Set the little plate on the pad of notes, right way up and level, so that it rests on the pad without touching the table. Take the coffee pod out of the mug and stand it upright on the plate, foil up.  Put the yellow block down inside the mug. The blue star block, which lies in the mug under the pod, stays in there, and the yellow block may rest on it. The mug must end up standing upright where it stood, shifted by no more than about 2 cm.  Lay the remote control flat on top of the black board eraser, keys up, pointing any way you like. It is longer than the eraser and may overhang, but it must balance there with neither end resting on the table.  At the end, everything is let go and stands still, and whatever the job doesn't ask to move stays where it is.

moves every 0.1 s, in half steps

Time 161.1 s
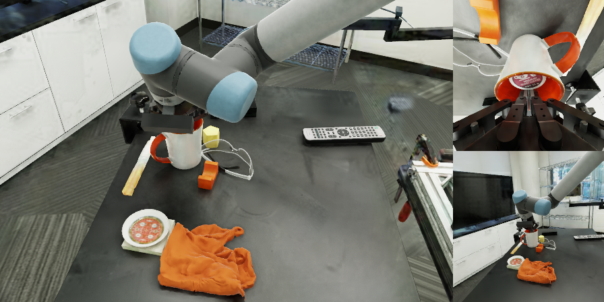C540 R483621419505585552400501508001

R497492503468500505499
R497492503468500505499
R497490503468500505499
R497490503468500505499
R497490503469500503499
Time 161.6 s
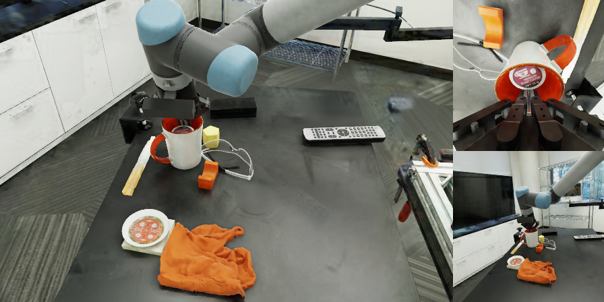C540 R483621419504592538400501508001

R497490503469500503499
R497490503469500503499
R496490505471500504499
R496488505471502504499
R498488506471502504499
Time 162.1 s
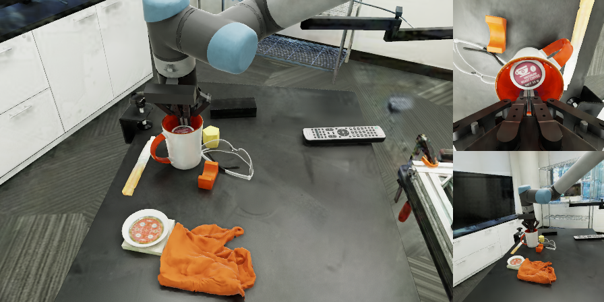C540 R483622419503597522400501508001

R498488506476502504499
R498488506485500503499
R497490503490500502499
R497492503
R497492503
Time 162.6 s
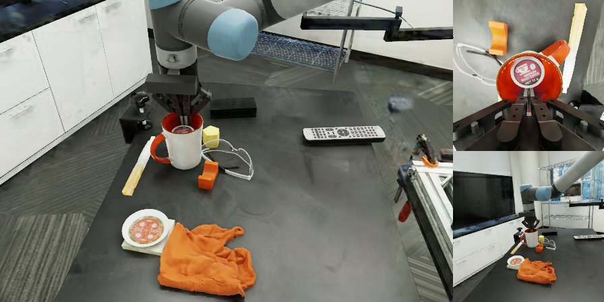C540 R483621419502599512400501508001

R497492503
R499492504
R497494503
R499494502
R499496502
hold
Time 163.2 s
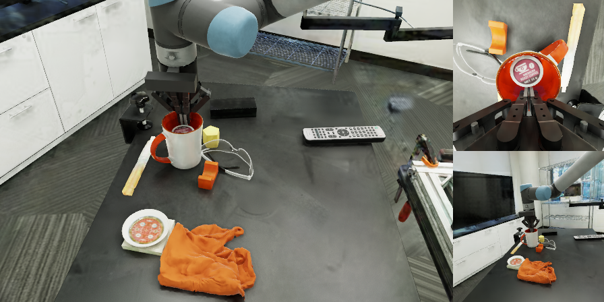C540 R483620419501599511400500508001

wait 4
R501508498
R501516496
R501518496
R501518496
R502516494
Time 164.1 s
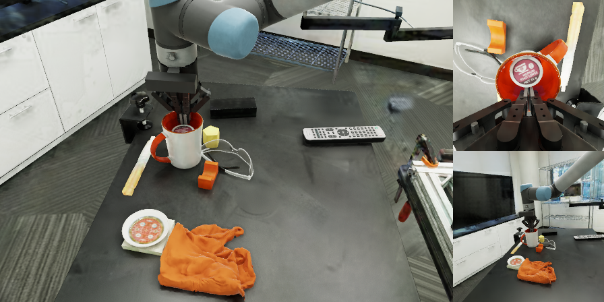C540 R483621419501599512400500508001

R504512493
R505508491
R505502491
R504496493
R502492491
